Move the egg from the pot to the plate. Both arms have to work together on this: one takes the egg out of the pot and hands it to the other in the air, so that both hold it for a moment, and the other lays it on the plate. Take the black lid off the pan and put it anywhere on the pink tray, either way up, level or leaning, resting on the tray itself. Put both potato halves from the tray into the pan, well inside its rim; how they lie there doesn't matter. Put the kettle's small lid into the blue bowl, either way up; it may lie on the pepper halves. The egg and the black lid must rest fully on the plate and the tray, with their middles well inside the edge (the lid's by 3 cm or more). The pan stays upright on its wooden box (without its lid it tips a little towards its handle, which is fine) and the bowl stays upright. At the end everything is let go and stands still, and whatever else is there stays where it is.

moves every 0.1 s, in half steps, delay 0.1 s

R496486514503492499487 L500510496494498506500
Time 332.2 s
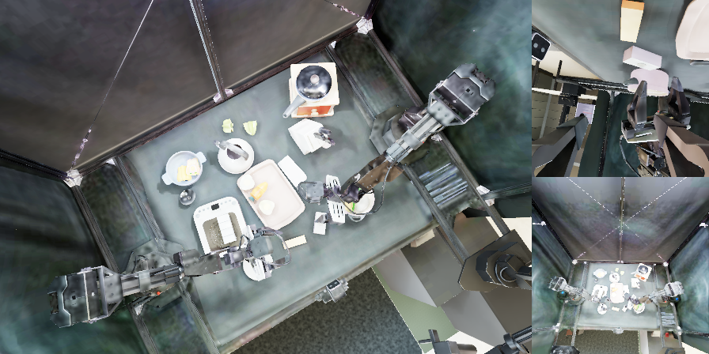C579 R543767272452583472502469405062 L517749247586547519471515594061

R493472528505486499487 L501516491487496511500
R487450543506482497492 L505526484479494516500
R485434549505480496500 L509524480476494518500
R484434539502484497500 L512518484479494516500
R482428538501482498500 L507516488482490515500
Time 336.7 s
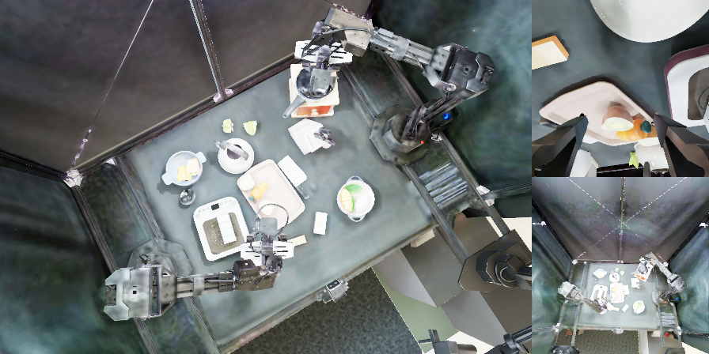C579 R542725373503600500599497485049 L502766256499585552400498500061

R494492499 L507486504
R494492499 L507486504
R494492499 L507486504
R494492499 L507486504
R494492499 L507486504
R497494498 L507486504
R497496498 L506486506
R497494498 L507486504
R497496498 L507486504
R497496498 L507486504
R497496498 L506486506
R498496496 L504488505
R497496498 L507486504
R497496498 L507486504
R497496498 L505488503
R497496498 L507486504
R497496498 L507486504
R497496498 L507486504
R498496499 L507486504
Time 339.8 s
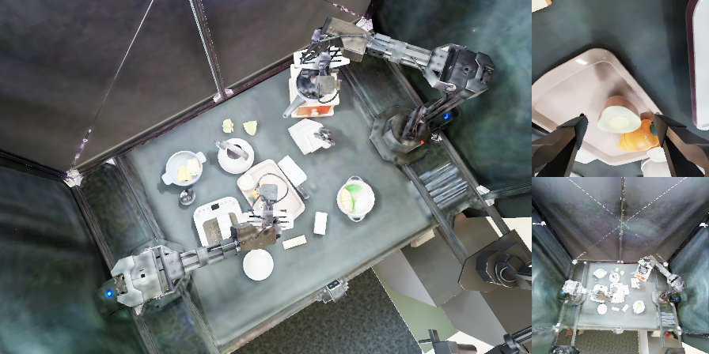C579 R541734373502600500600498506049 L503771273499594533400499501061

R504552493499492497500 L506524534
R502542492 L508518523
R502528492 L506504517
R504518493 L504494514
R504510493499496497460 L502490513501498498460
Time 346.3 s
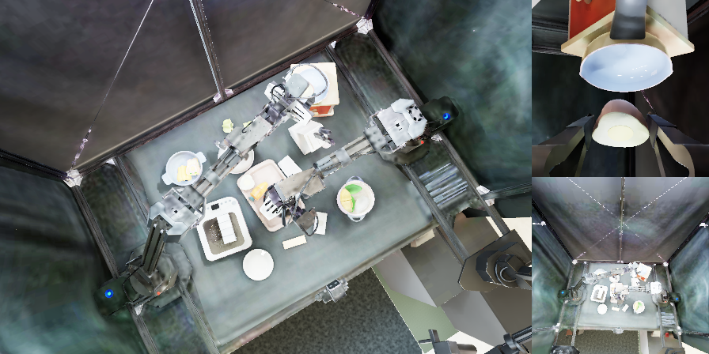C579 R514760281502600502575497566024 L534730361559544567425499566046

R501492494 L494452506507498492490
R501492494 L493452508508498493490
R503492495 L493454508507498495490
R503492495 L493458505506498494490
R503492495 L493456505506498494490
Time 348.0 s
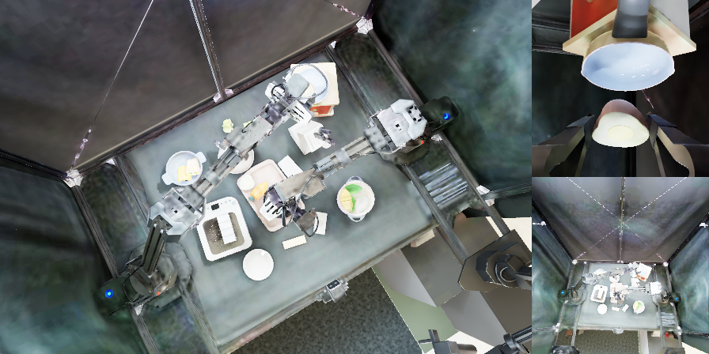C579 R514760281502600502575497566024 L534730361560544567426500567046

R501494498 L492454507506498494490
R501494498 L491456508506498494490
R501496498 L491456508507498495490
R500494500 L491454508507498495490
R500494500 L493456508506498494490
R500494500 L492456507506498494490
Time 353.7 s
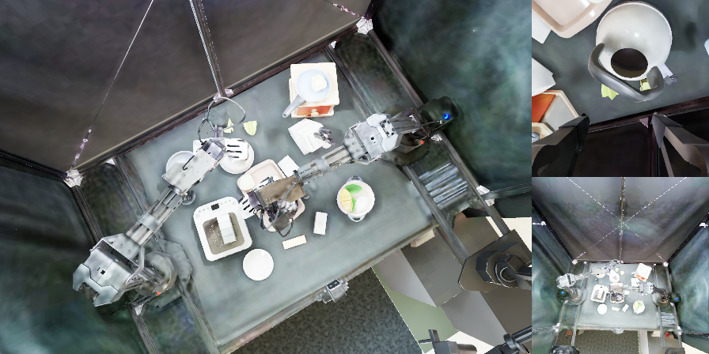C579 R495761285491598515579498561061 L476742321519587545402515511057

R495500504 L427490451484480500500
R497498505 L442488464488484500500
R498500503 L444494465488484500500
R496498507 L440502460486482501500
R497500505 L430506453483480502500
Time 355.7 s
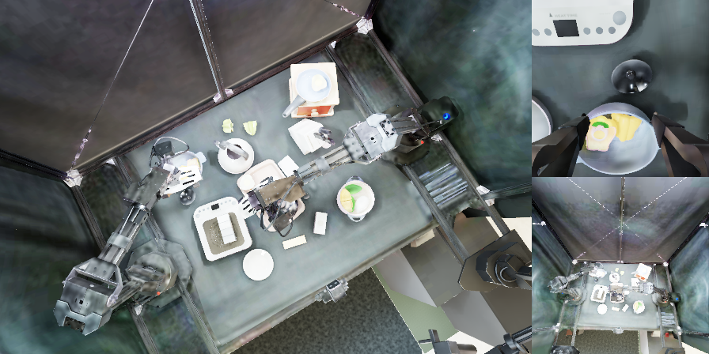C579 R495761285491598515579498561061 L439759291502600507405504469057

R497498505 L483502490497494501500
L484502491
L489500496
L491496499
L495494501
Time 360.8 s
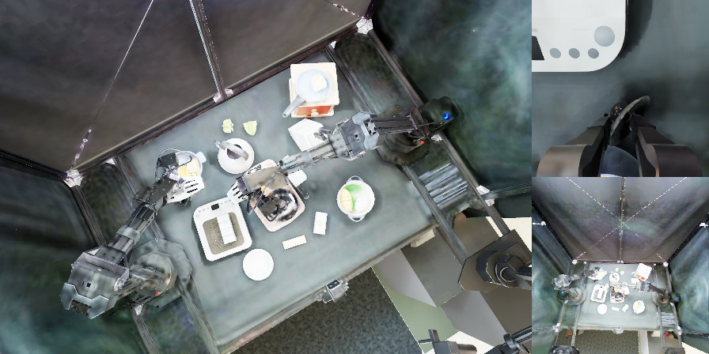C579 R487776298493598516580496560045 L437776287501600503406502466015

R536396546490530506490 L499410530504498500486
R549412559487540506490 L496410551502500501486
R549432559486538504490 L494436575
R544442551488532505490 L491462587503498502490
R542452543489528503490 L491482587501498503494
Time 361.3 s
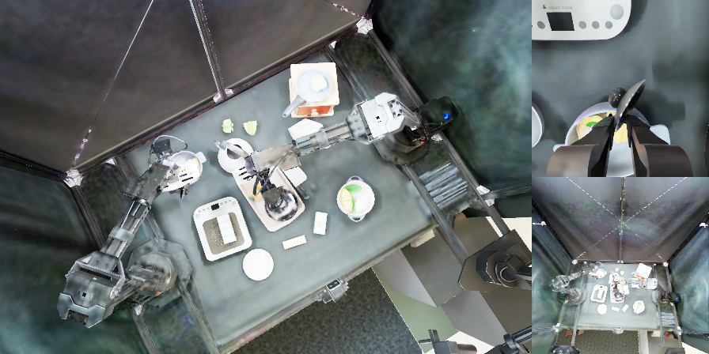C579 R495760307494599511592501539045 L437761294501600503406502467003

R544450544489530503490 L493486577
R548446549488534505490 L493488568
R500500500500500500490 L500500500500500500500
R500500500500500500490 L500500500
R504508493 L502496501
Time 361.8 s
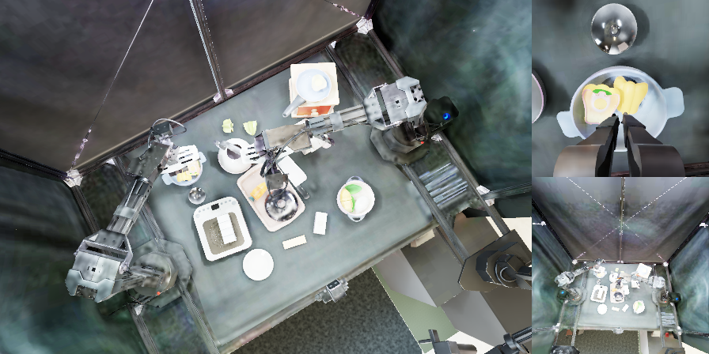C579 R501754315494600508597504523045 L436761305500600502406501466000

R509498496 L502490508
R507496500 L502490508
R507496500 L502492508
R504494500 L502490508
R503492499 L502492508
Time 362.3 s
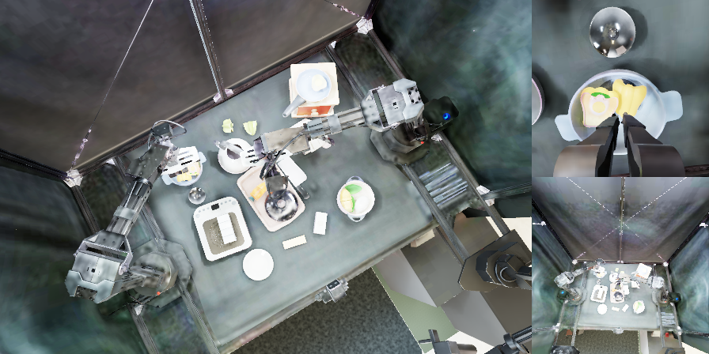C579 R501755314496600508597502523045 L436761304500600502406501466000

R501490498 L502492508
R513480510496508502490 L507494500503498502540
R526472519494516503490 L511498493502498504540
R538458534491526504490 L515500486504496505540
R545452549489534503490 L516502479504496505531
R537462540492526502490 L511498485502498504518
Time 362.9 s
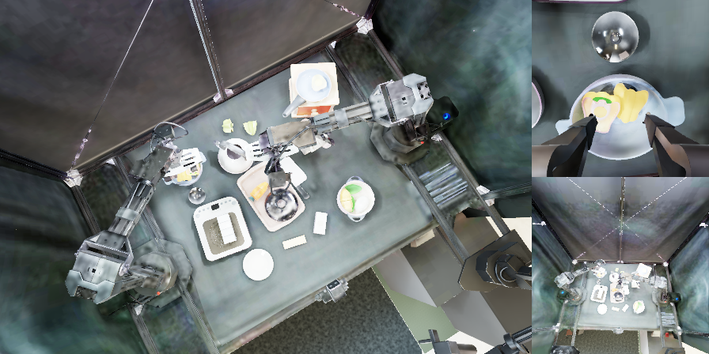C579 R506751317495600505599504513045 L437762303498600502407499464048

R541464540492526502490 L512496484504498505507
R548462541490530501490 L513498482504496505500
R540464535492526502490 L513498485504498505500
R540462542492528502490 L514500483504498505500
R549462542490532501490 L512502479504496505500
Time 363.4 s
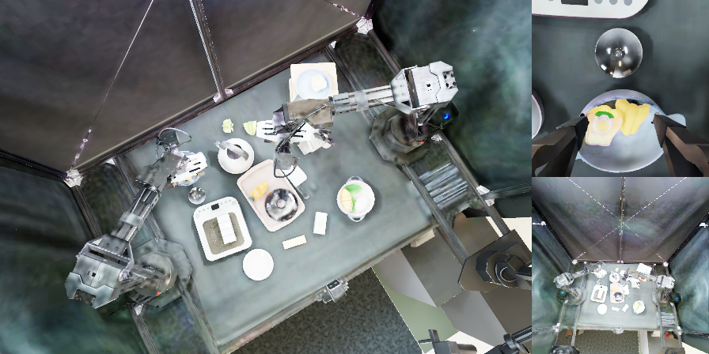C579 R514743326494600500599506491045 L440764299495600502408496462060

R541466537490528501490 L513500482505498503500
R542466543489530503490 L513506482504498505500
R547470546490532501490 L511510481504498505500
R537476540492526502490 L510510483
R536482546490528501490 L508514486
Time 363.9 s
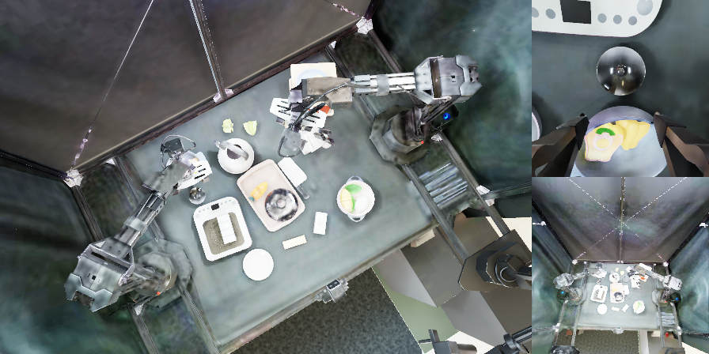C579 R523735335491599495594507468045 L442767295491600503409493460060

R540486555488532500490 L505520487
R533490547491528499490 L502516492
R531496555491528499490 L502520492
R530500559488530500490 L502526489
R526504552490526501490 L503524490
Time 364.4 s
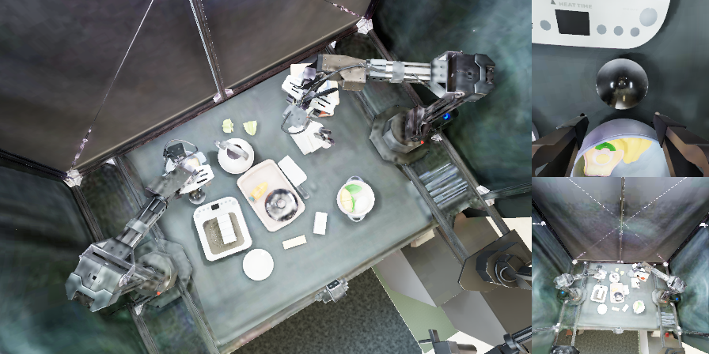C579 R530732345488599491586506449045 L443771293492600505409494460060

R525506561490530501490 L503526488
R525506561488530500490 L503526488
R522508554490528501490 L503524488
R523506552491526499490 L503520488
R518508541491522499490 L505516487
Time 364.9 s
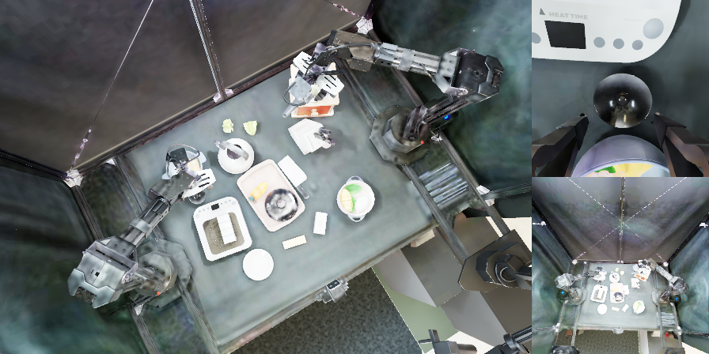C579 R536732359484598488572503431045 L444776291492600505409494460060

R516506537493518500490 L504512489
R516508532493516500490 L502510489
R511506525494514499490 L503508490
R510506519496510500490 L503508490
R507506516496508500490 L503508490
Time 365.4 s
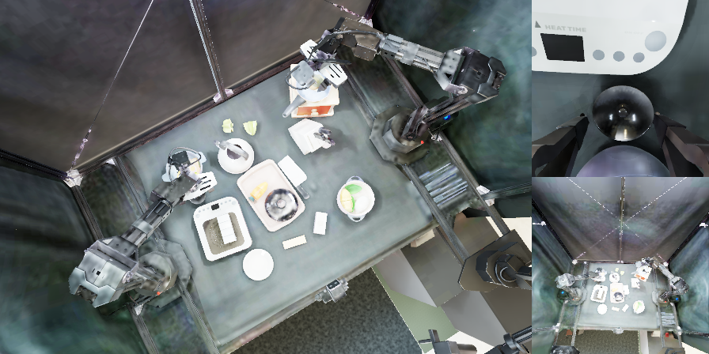C579 R539732365482597486564501423045 L444778289492600505409494460060

R507508516496508500490 L502506489
R507508516496508500490 L503506488
R507508516496508500490 L503506490
R506508510496506500490 L502504492
R501506505 L501502494
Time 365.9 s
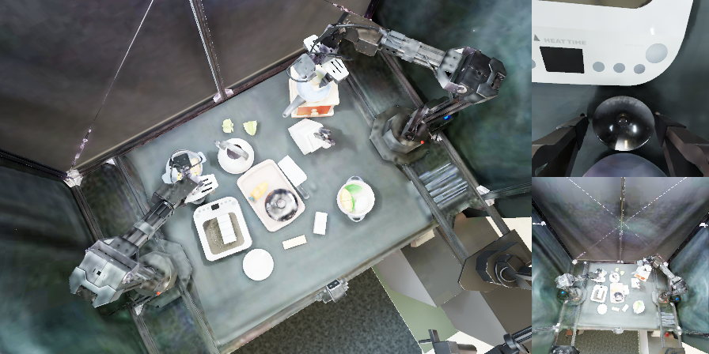C579 R540732369481597485559499419045 L445779287492600505409494460060

R500506500 L500500496
R501508498
R501508498
R500508500
R500506500
R500506500
R500506500
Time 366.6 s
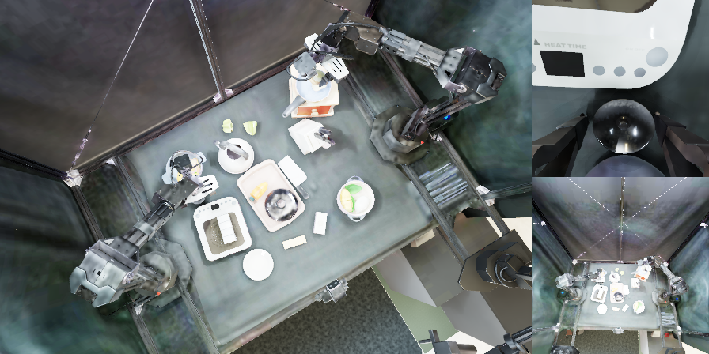C579 R541732369480597485558499419045 L445779287491600505409494460060

R500506500
R500506500
R498506499
R500506500
R500506500
R500506500
R500506500
R500506500
R500506500
R500506500
R500506500
R501508498
R500506500
R500504500
hold
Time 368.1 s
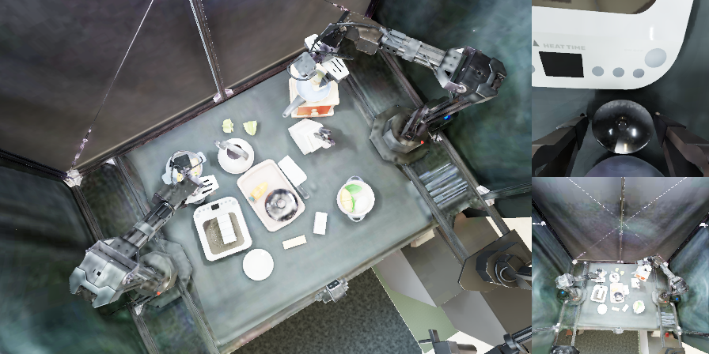C579 R541732369480597484558498418045 L445779287491599505409494460060

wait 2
R490522497 L499500502500498500460
R483544490 L500500500500498500460
R479554488 L500500500500498500460
R478556483 L500500500500500500460
R484552484 L500500500500500500460
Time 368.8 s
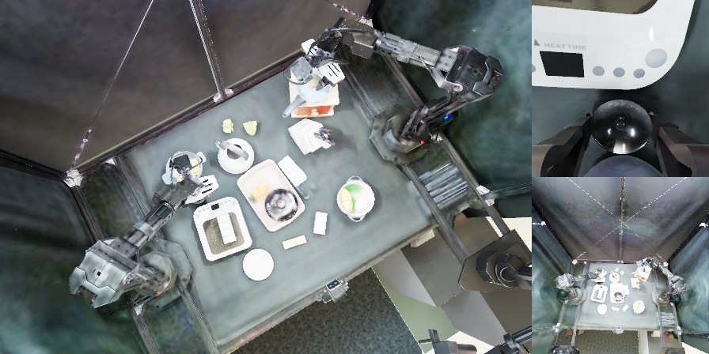C579 R539737369480597485557499418045 L445779287491599505409494459049

R486550485
R489542487
R491538488
R493524492
R495514493
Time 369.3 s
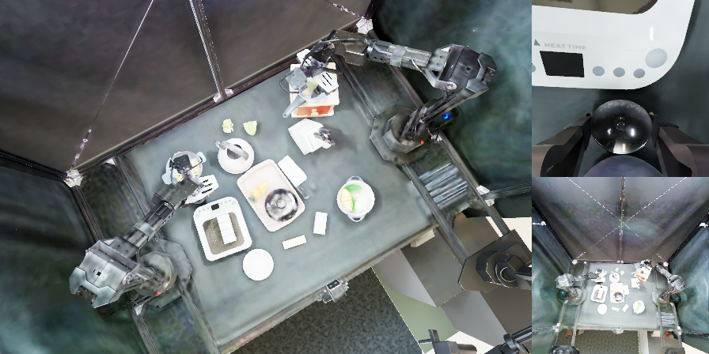C579 R537748367480597484557498418045 L445779287491599505409494459049

R497506494501498498514 L500484500
R499504495500498500511 L501464498
R499502495500498500509 L501448498
R499502495 L507438504
R502478497 L505428507
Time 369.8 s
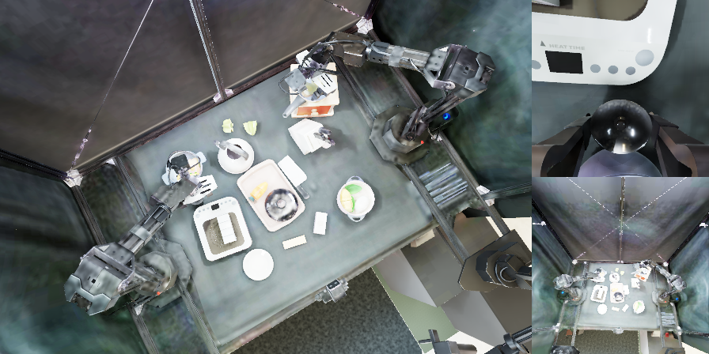C579 R536749367480597484557498418054 L445774285490599504409493458049

R504454500 L503420511
R519436490501498498500 L493430535502502497490
R533424480502498497500 L483446557501500494490
R533434480 L478464561501498494490
R539456465502498497500 L475480567500498493490
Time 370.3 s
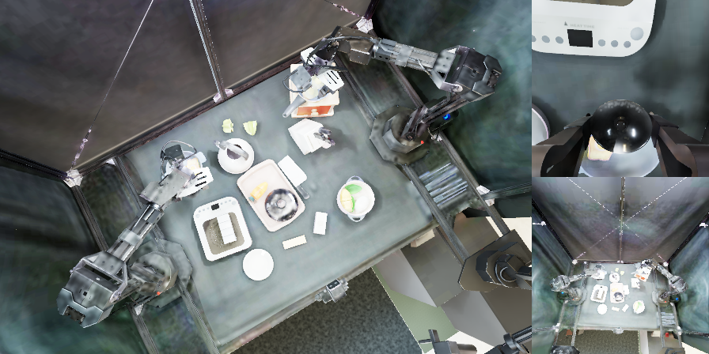C579 R541741365484597483558495419054 L443760290492600505409495460049

R548472449502496492500 L474490573500500493490
R556484435500494488500 L471492582501498491490
R540492454500496493500 L478496561501498494490
R542492455500496493500 L483496550
R550494450501496491500 L487498543500500496490
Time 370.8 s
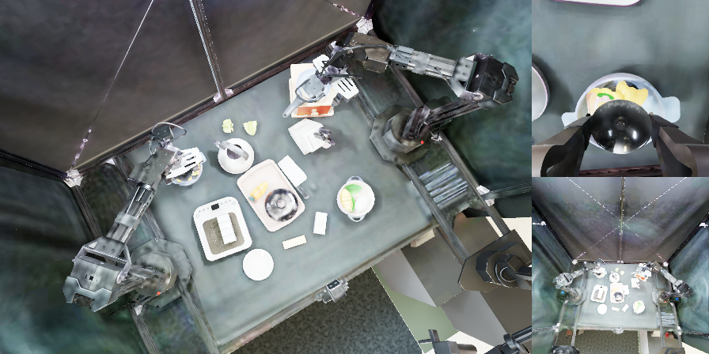C579 R550736356490598483559492419054 L438758303497600505409499459049

R559494437500496488500 L485496547
R540494454501496491500 L486498536
R540498454501496491500 L494500522
R546500448500496488500 L497500512
R556500435498494487500 L498498511
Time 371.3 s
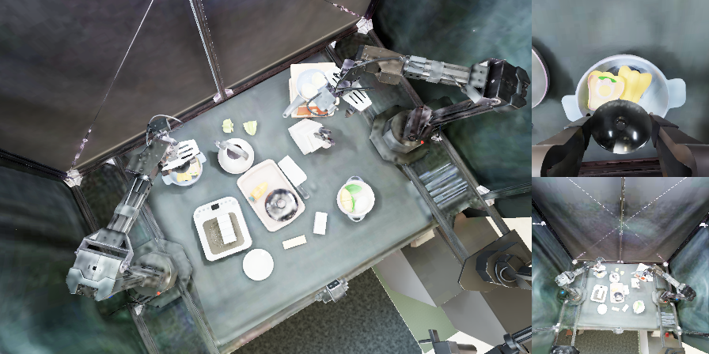C579 R560735346497598482558487420054 L436758308498600505409501459049

R540500454499494490500 L498498511
R537504452501496491500 L500498512
R539508441500496488500 L498498511
R545510427498494487500 L498498511
R533508447499494490500 L498498511
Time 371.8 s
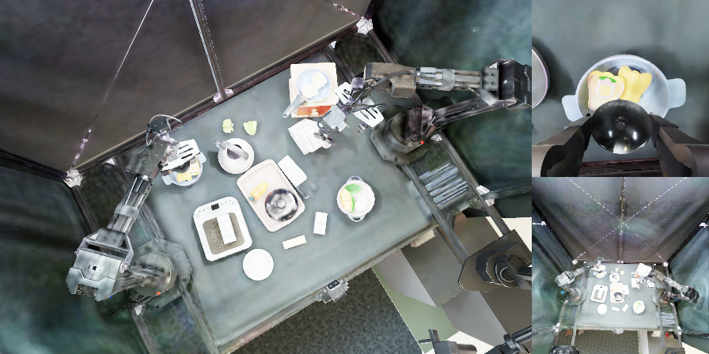C579 R569736334505598481559482421054 L436758308498600505409500459049

R530510448499494490500 L499500509
R532514440499496490500 L497498512
R537518424498494487500 L498498511
R527514446501494491500 L498498511
R524516447501494491500 L498500511
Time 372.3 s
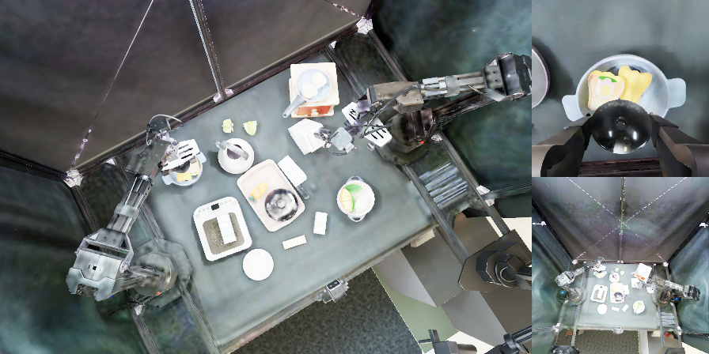C579 R576738321513597481559477423054 L436757308498600505409501459049

R526520439500496488500 L498500511
R531524423498494487500 L498500511
R522518446499494490500 L499500509
R510526446500496488500 L499498509
R502534441499498486500 L497498510
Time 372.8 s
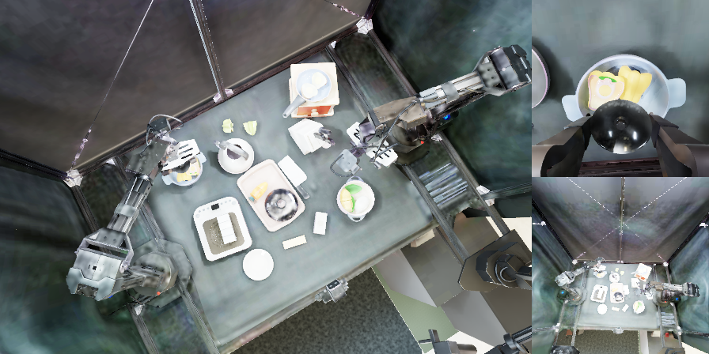C579 R580742309519596480559473424054 L436758308498600505409500459049

R504540426499494486500 L497500510
R502528445499494490500 L498500508
R489526452500496493500 L498498511
R479526456500498493500 L498498511
R477528456498498492500 L499498509
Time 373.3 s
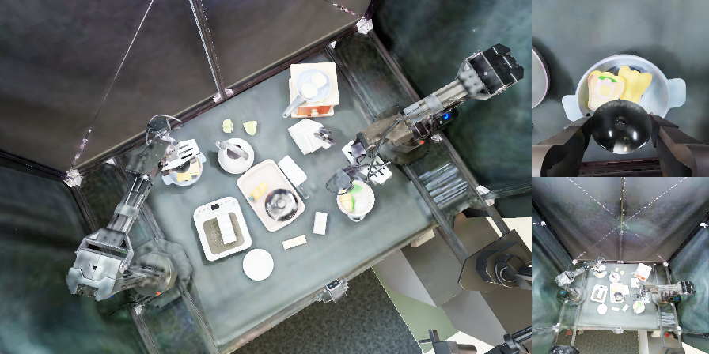C579 R580749298528594480557467425054 L436758308498600505409500459049

R480524458499496495500 L498500511
R482520467499496495500 L498500511
R485516470 L499498509
R487512479 L498498511
R490510481498496499500 L499500509
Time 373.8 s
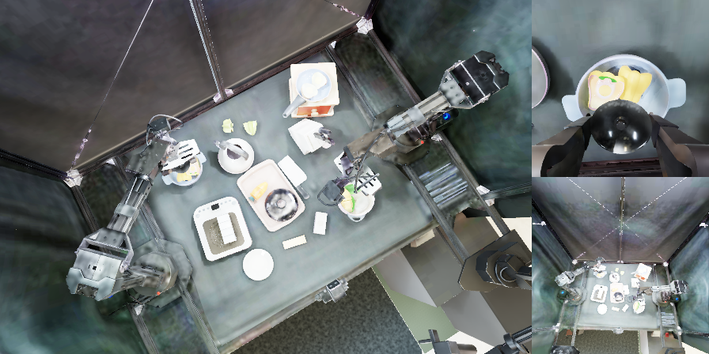C579 R577754292533592480556464425054 L436758308498600505409500459049

R489508482 L498498511
R488508481498496499500 L498498511
R490508481 L498500511
R491506483 L498498511
R495502488 L498498511
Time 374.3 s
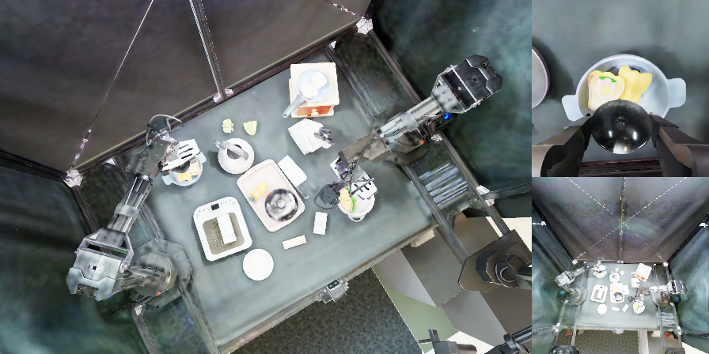C579 R575756290535592480555462425054 L436758308498600505409500459049

R496500491 L498498511
R498496492 L498498511
R497496494 L498498511
R497498494 L498500508
R497498494 L497500505
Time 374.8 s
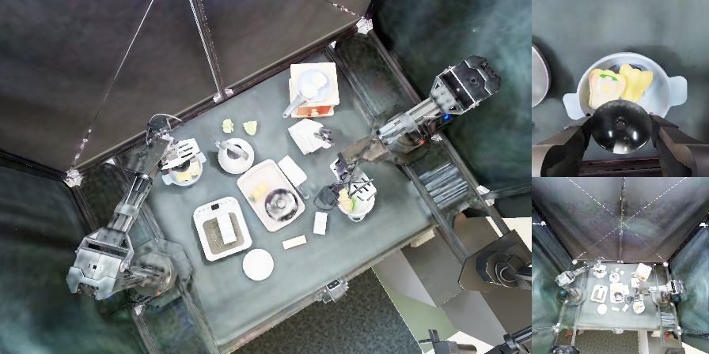C579 R575757289535591480555462425054 L436757309499600505409501460049

R497496494
R497496494
R499498495
R499498495
R499498495
R499498495
R499498495
R499498495
hold
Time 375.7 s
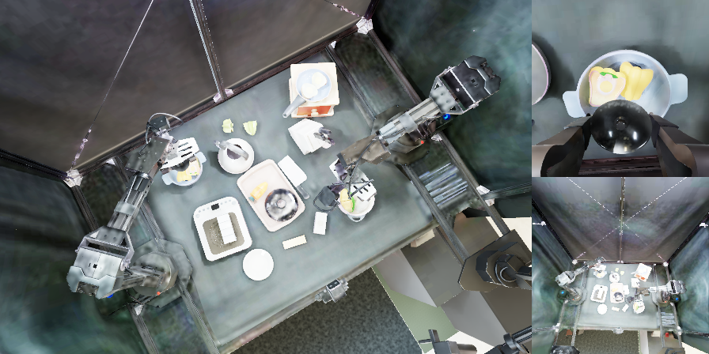C579 R575757288535592480556462426054 L436757310499600505409501459049

hold
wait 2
R511512488 L499506497
R525526477 L499514495
R536540470 L500520493
R540548470 L499524490
